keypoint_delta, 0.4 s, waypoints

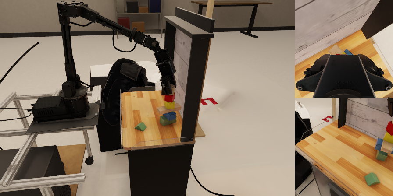R 83 310 605, 38 91 -16, -37 -1 -93, 44. Camera 466, 0 50 86, 100 0 0

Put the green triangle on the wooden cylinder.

R487455494499502507491502494
